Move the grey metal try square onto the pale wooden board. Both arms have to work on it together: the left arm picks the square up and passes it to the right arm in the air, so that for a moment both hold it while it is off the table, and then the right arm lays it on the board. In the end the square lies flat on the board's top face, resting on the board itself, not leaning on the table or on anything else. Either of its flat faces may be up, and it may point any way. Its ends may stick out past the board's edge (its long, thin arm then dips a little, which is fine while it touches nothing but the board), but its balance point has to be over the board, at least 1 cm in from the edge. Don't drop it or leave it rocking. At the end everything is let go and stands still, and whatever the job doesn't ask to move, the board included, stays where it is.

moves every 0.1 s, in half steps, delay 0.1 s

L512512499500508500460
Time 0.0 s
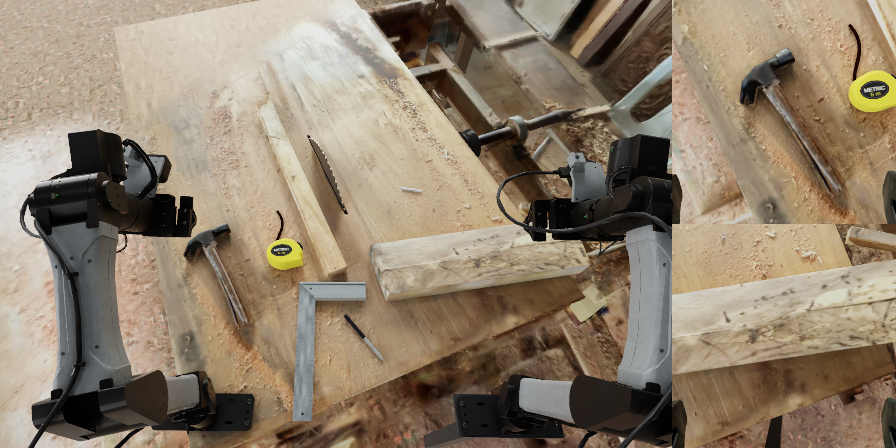C559 R597658342499589545600502500098 L422655341500587550600503495098

L524524499502518500460
L546538498504532500481
L564540493508544500500
L552524492508536500500
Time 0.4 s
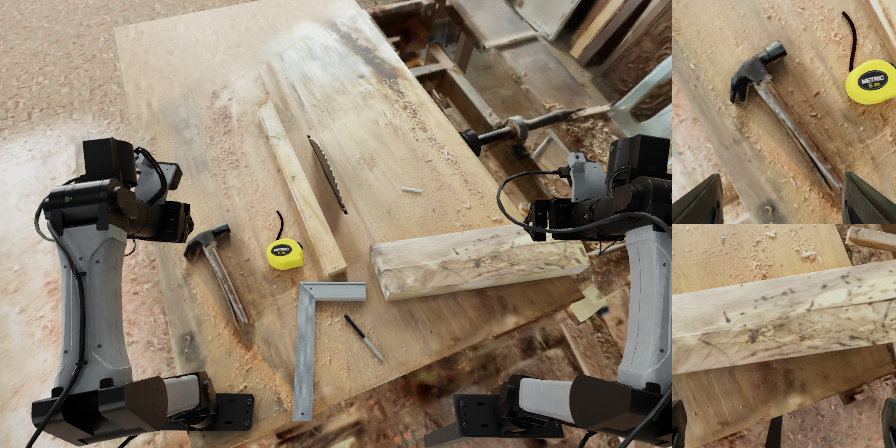C559 R597658341499589545600502500098 L425662341504587548599503487058

L554526493508538500500
L560534497508544500500
L552528493506536498500
L554530493506538498500
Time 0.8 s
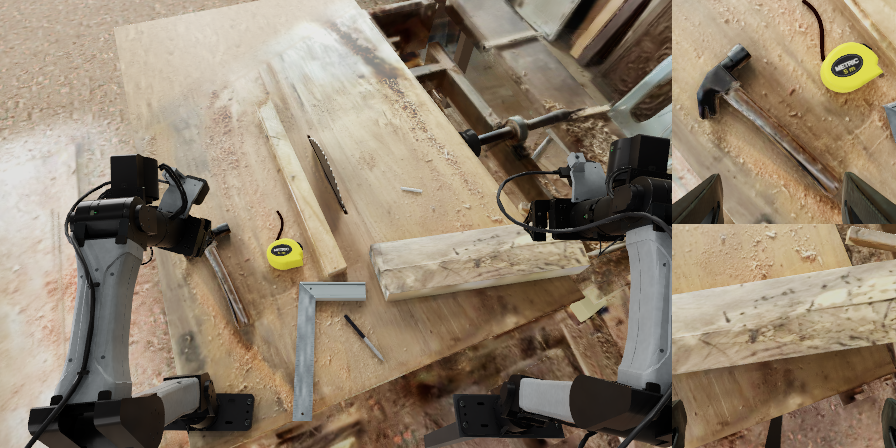C559 R597658341499589545600502500098 L433669341513587548595503468058

L560534495510542498500
L550524494508536498500
L554528491506538496500
L562534495510544496500
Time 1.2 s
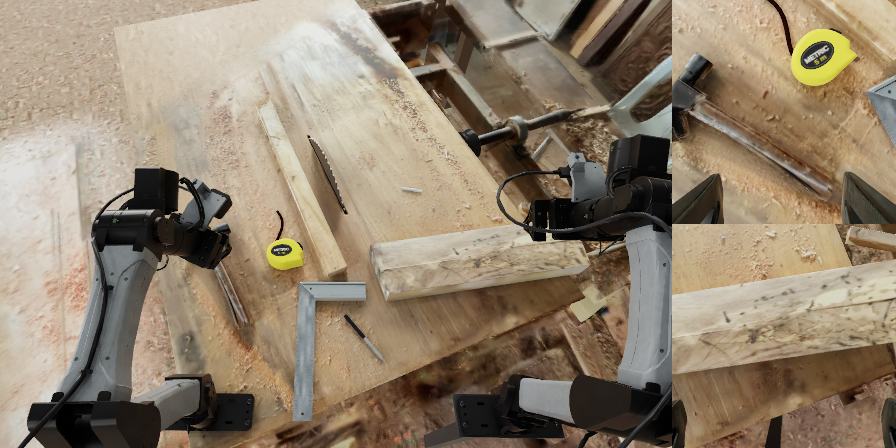C559 R597658341499589545600502500098 L439675340520587545589503454058

L552528493508536496500
L554530491506540496500
L560534495510544496500
L552526493508536496500
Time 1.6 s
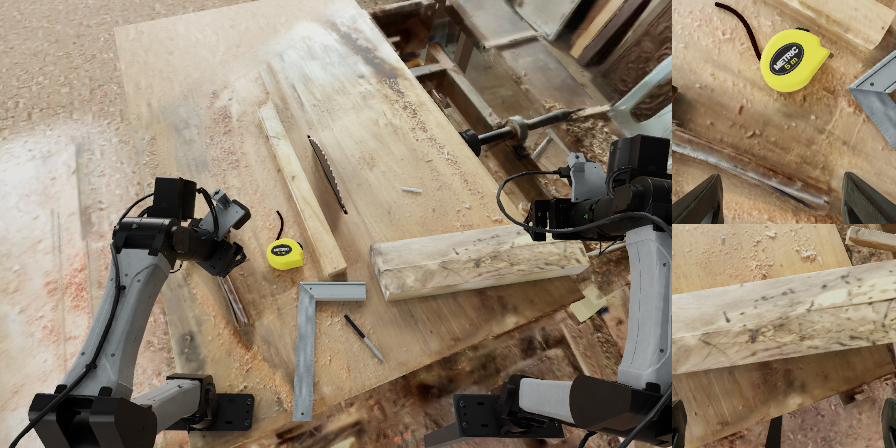C559 R597658341499589545600502500098 L446681341529586543580503440058

L554532491506538496500
L560538495506544494500
L550532494504536496500
L554540491502540496500
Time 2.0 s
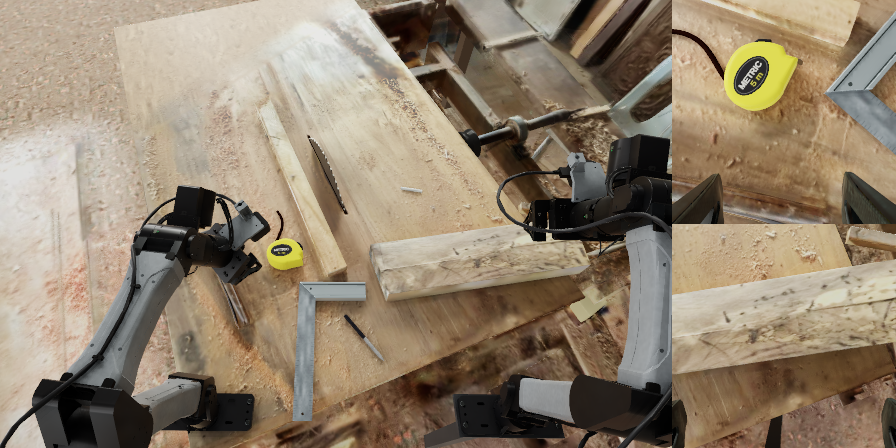C559 R597658341499589545600502500098 L455689340538585538565505424058

L562542493504544494500
L550536492502536494500
L552540490502538494500
L560542493506544492500
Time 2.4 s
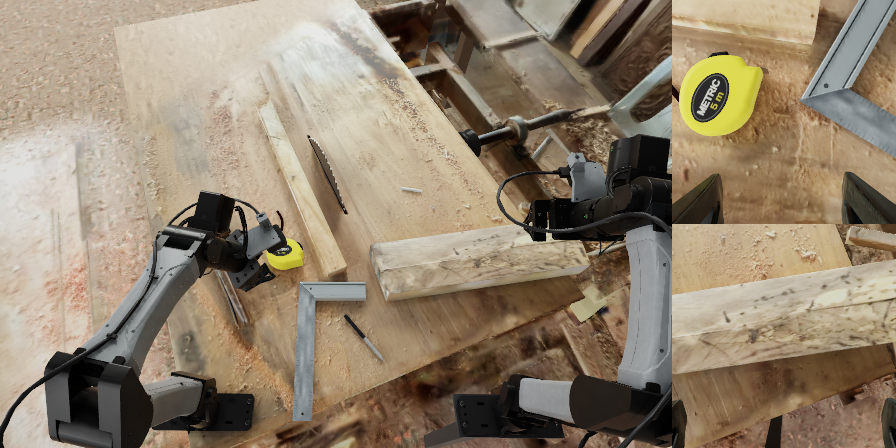C559 R597658341499589545600502500098 L462696340544584531550505414058

L550536492502536494500
L551542488500540494500
L556540493504542492500
L550536492502536494500
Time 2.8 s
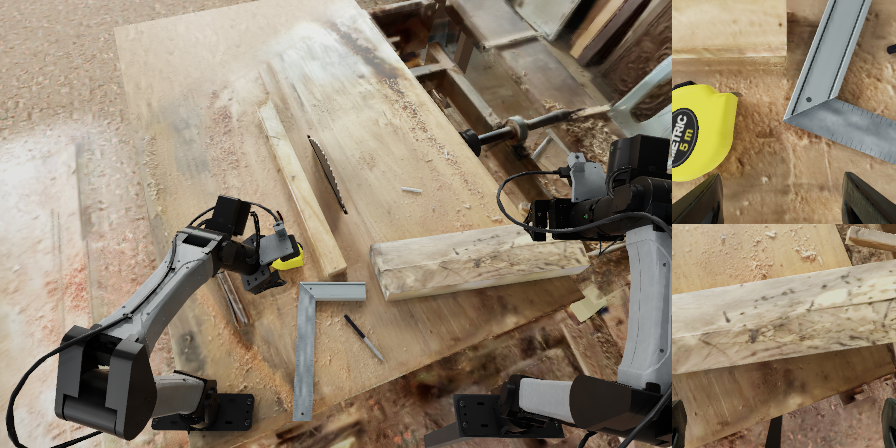C559 R597658341499589545600502500098 L469703341550583523534505406058

L543534488500534494500
L542528492504532492500
L542530492502532492500
L538526490502528492500
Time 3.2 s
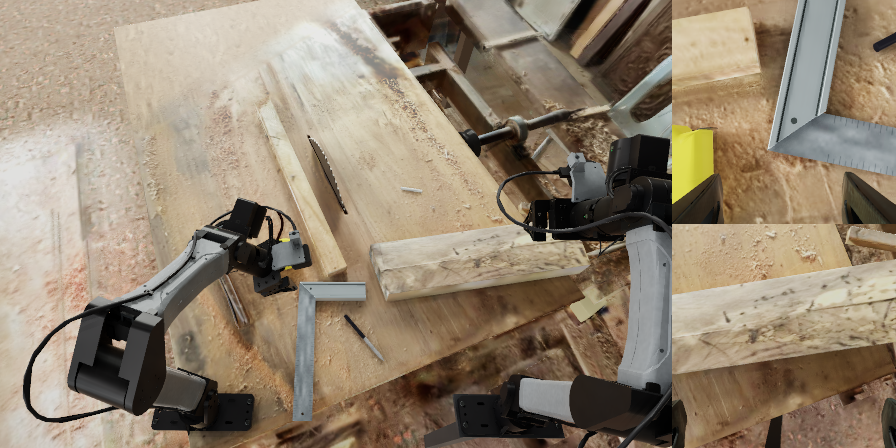C559 R597658341499589545600502500098 L475709340554583515519505402058

L530516493502522492500
L526510493502518494500
L524510493502518494500
L524512495502516494500
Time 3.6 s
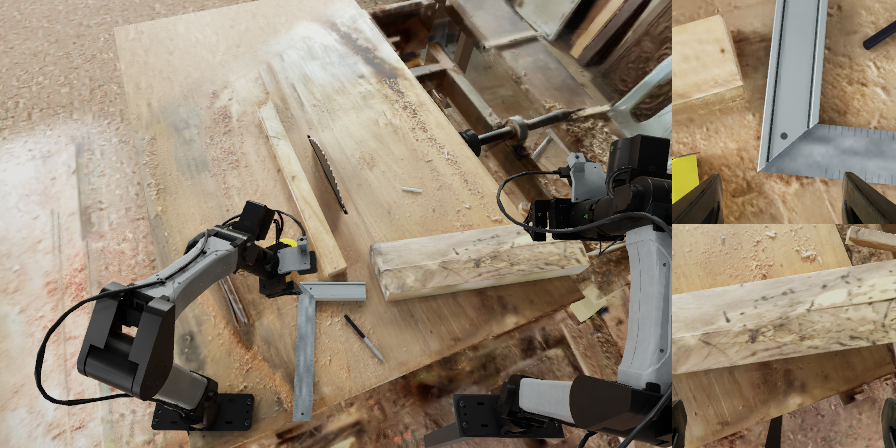C559 R597658341499589545600502500098 L478713340555583510510505401058

L524510497502516492500
L524510497500516492500
L524510495500516492500
L522504497502512494500
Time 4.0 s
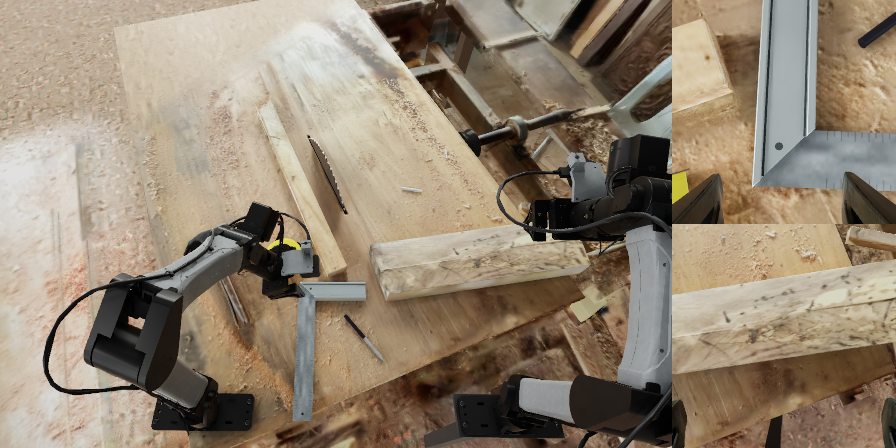C559 R597658341499589545600502500098 L480716340556583506504504400058

L518496501504510492500
L516494501502506494500
L514494501502506494500
L514494501502504494500
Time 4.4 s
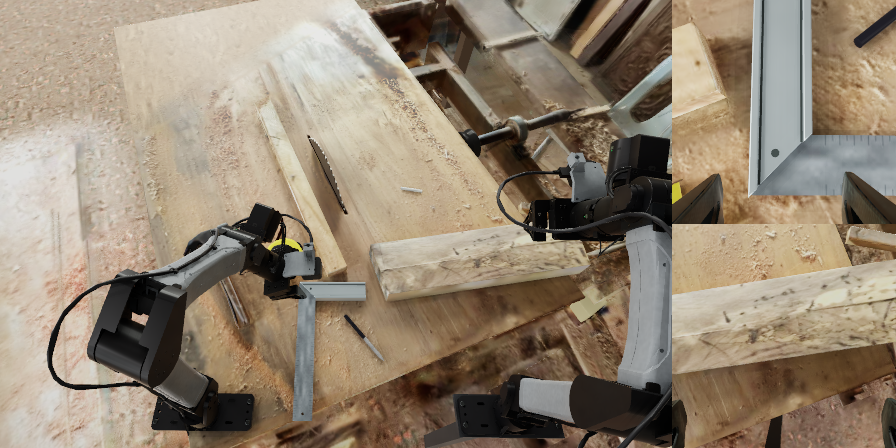C559 R597658341499589545600502500098 L481717339556582505502505400058

L514492501502504494500
L514492501502504494500
L512492501502504494500
L512492501502504494500
L512492501502504494500
L512492501502504494500
L512492501502504494500
L512494501502504494500
L510494502500504496500
L506496502
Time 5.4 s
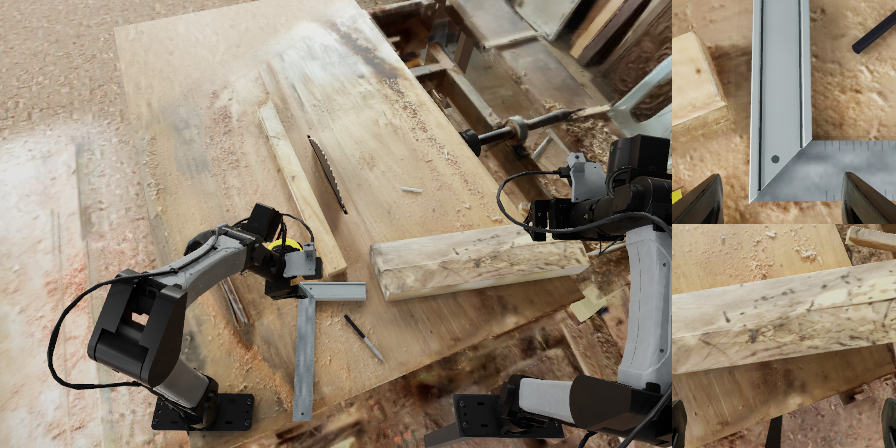C559 R597658341499589545600502500098 L482716339558581505501505400058

L504496502
L504494504
L504494504
L504494504
L504494504
L504494504
L504494504
L504494504
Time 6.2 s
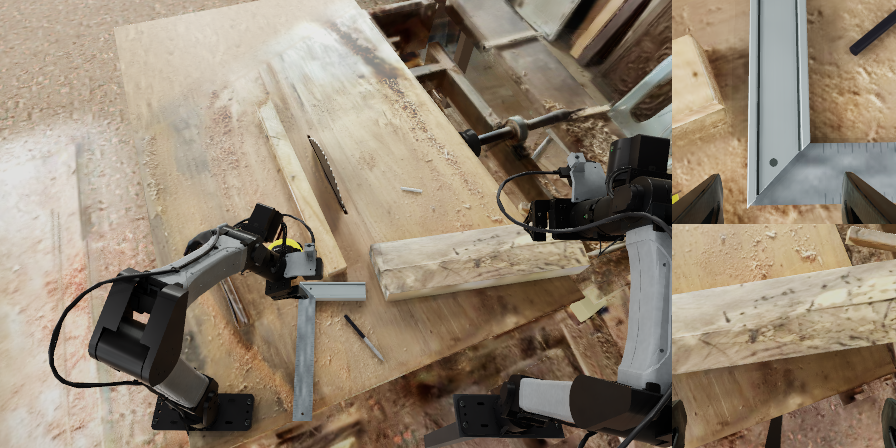C559 R597658341499589545600502500098 L482716339558581504500505400058

L502496502
hold
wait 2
L512516499
L524532499
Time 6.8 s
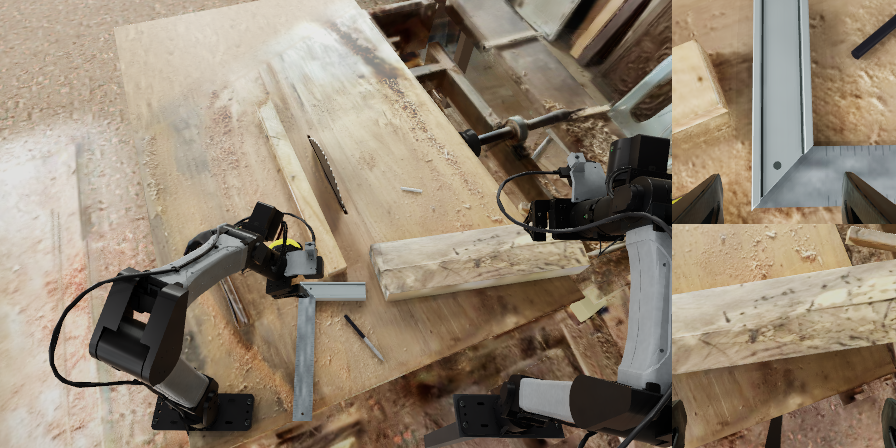C559 R597658341499589545600502500098 L483716340559581504499505400058

L538552498
L540568490
L525568483492494504500
L513560483490492506500
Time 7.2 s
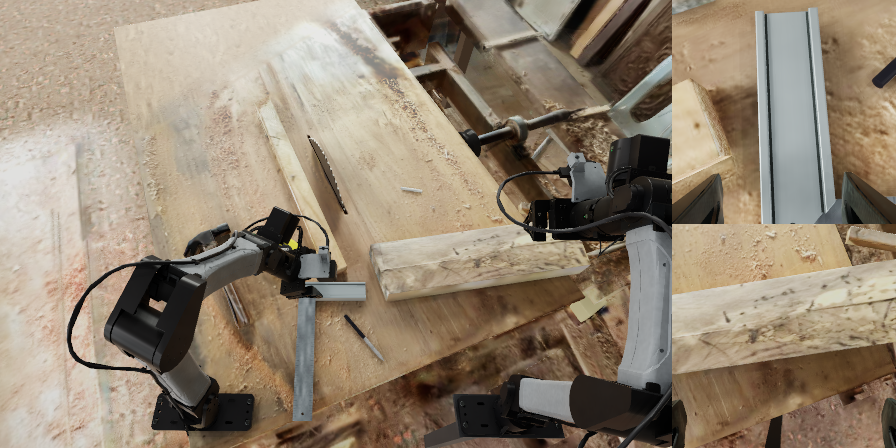C559 R597658341499589545600502500098 L491722341561579505496509400058

L501542488492492506500
L498534490494492506500
L492526490496492506460
L490522490496494506460
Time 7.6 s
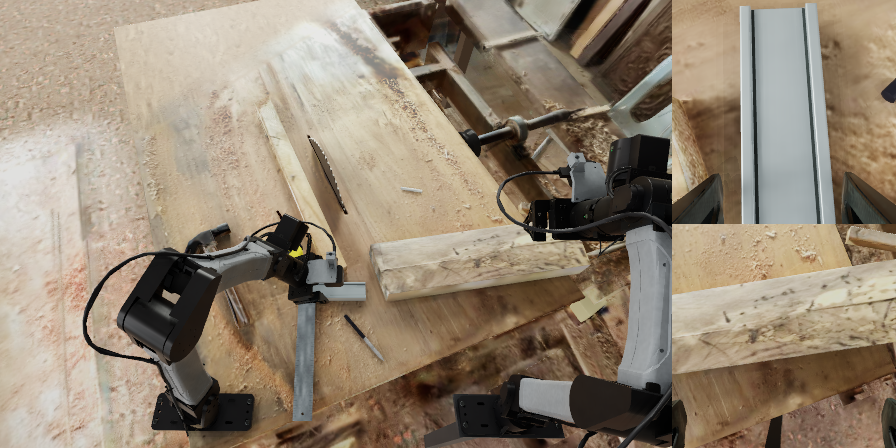C559 R597658341499589545600502500098 L494726340561579503497507400049

L488520493496494506460
L486520493496494506460
L486520493496494506460
R482506499502492500478 L488508493496494506490
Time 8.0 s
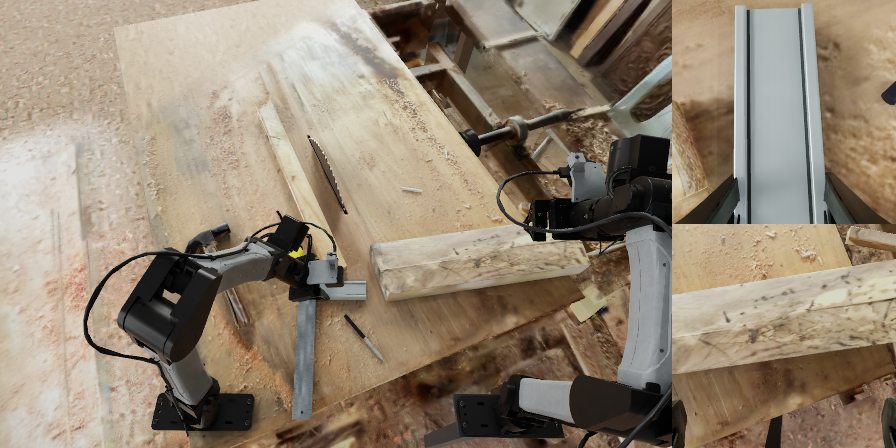C559 R597658341499589545600502500098 L494726340561579504497507400040

R464510500504484500478 L490498492496494504490
R438516497508472500489 L494480494496494502490
R420514494514462499500 L498460498498494500490
R433508491512468499500 L502456504502494498490
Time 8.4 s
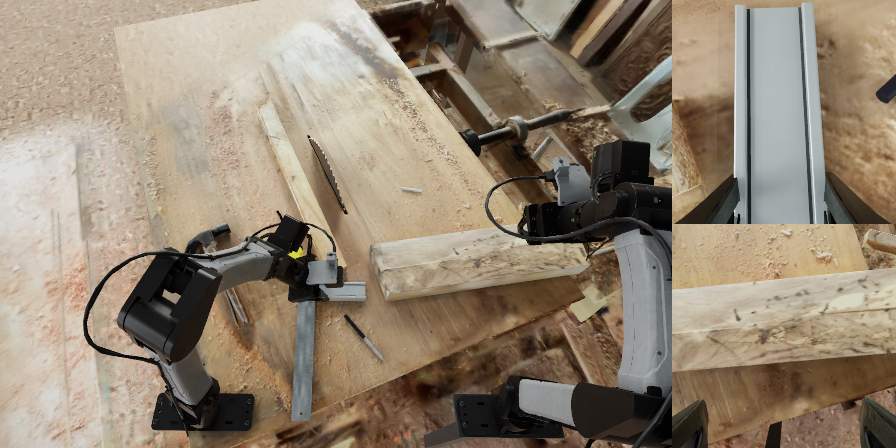C559 R591662342495589546600501509076 L494727339560580501497504400040

R430510493512466501500 L509440514508496492490
R422516498512462503500 L515424519508498490490
R432514495508466504500 L517424521509500488490
R430514493508464504500 L521418525511504485490
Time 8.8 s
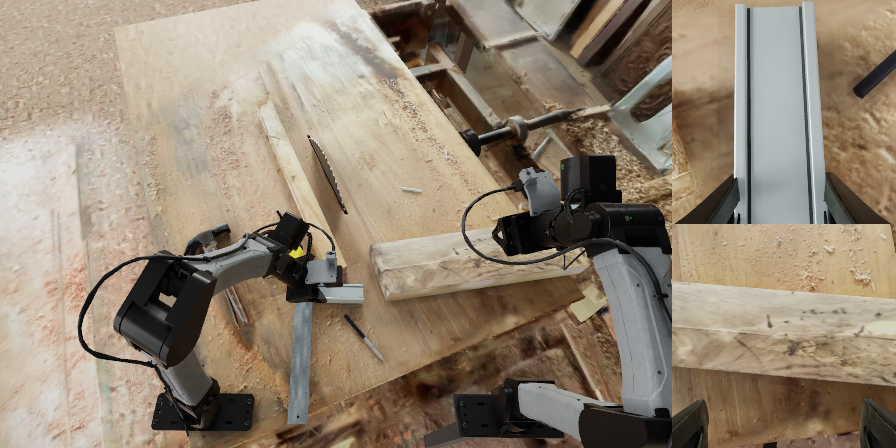C559 R580665342487586549597500526076 L493723338558581499498501400040

R422516496512462503500 L521416521509508486490
R432514493510466506500 L519424517509510486490
R430516491508464506500 L521418523511512483490
R422518494510460506500 L519416523509514486490
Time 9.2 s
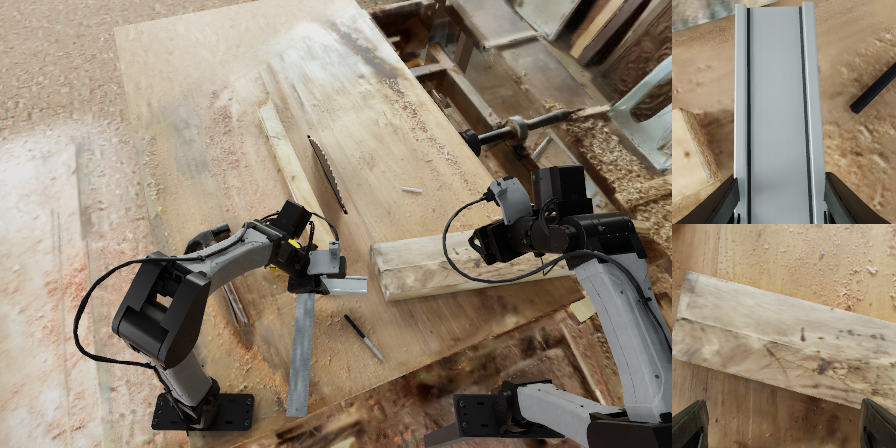C559 R570669342478584550591499541076 L495716340559581497494501400040

R432516493508464506500 L519426521509512486490
R432520491508464508500 L519430527509512486490
R424522496510460508500 L513436525503512488490
R432518491508464508500 L511446525503510488490
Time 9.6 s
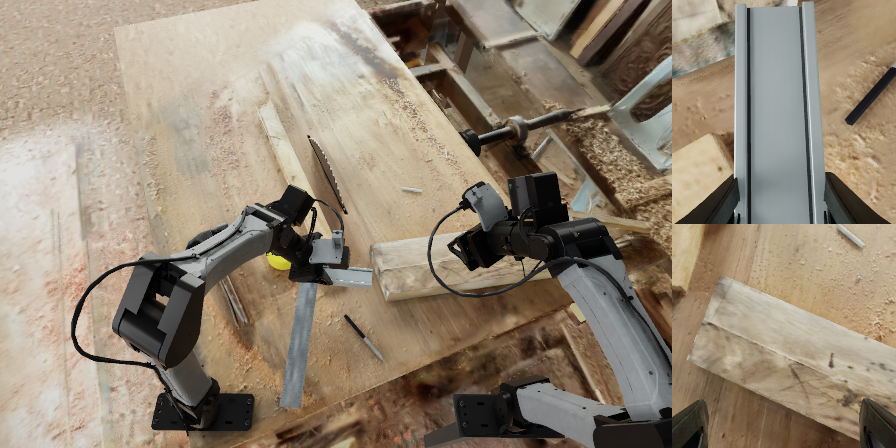C559 R560674343468581549583498556076 L497707342560580494487503401040

R430522491506462508500 L512446533505510486490
R424530498508460508500 L512444533503512488490
R432530495504464506500 L512450531503510488490
R432538493502462506500 L512454541505512488490
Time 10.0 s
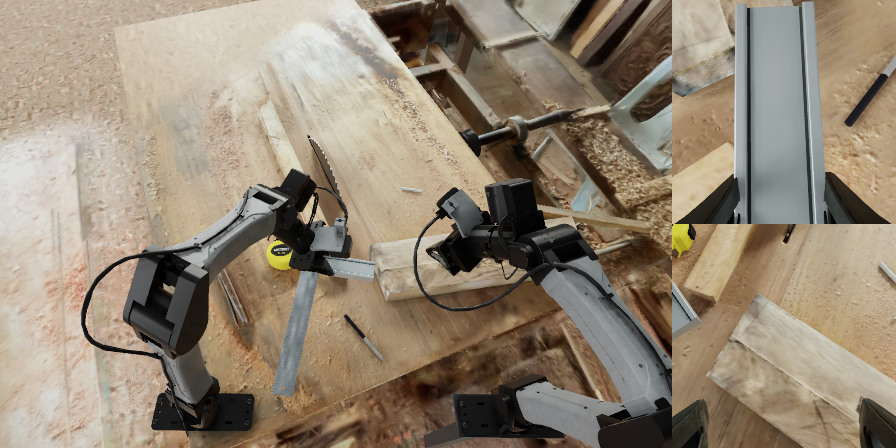C559 R550678343458577547572497569076 L498701345560579490480502402040

R426538498504458508500 L510456546503512488490
R436532495502462508500 L508464542503510488490
R434540493502460508500 L506480540506510492490
R426540498504456510500 L504494536506510498490
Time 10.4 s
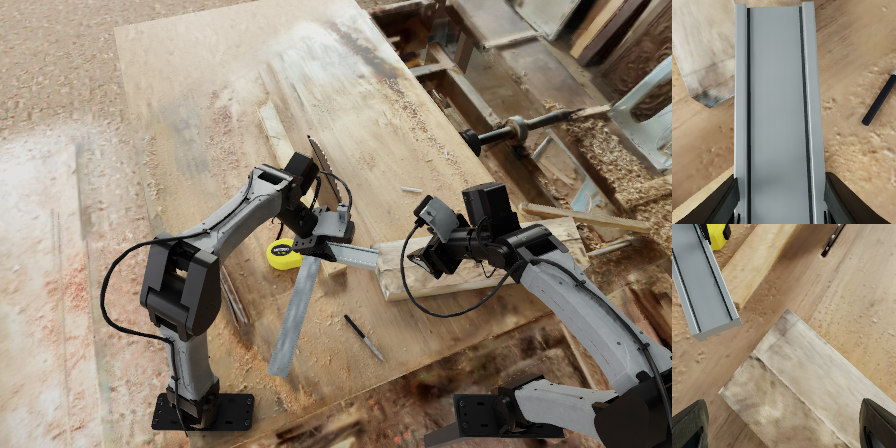C559 R541684344448575542560497580076 L500698351560579486474503403040

R436536493502462508500 L503498530506508500490
R435542491500460508500 L499504522506504502490
R434540495505458512500 L497504516506502502490
R438538495502460510500 L497502514506500502490
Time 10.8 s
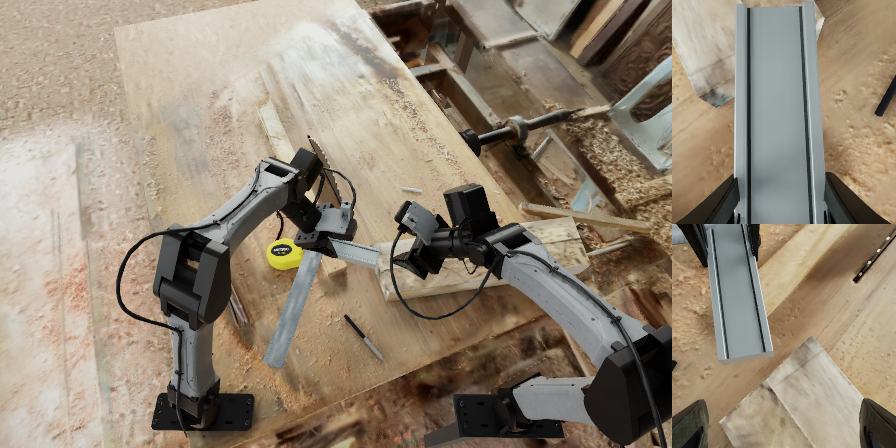C559 R532690347440572535546496589076 L501700354558580484469503405040

R445538489498470506500 L498496510
R449528490500480506500 L500490508
R456524494500486506500 L500488508
R464526494496490504500 L500486508
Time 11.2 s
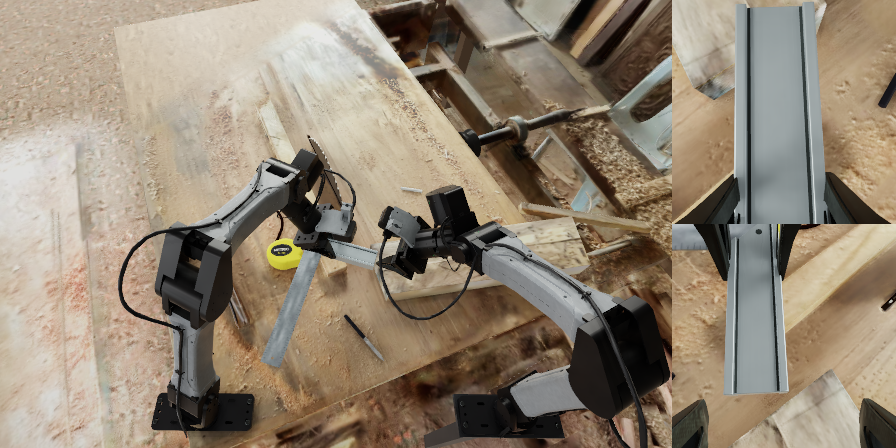C559 R524696348434570528535495594076 L500702355556582484469503405040

R470524493496492502500 L500486508504498496490
R472520491496494502500 L500486508504498496490
R476516491496496502500 L500486508502498496490
R478518493496496502500 L502486508502498496490
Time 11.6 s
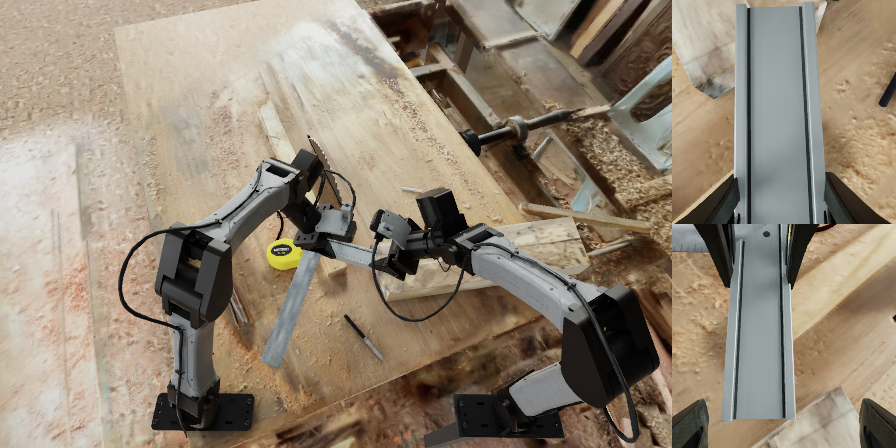C559 R521699348433569527532495595076 L500702355556582484469503405040

R480520497 L502486508504498494490
R480520497 L502486508504498494490
R484516495 L502486506
R488512493 L502486506
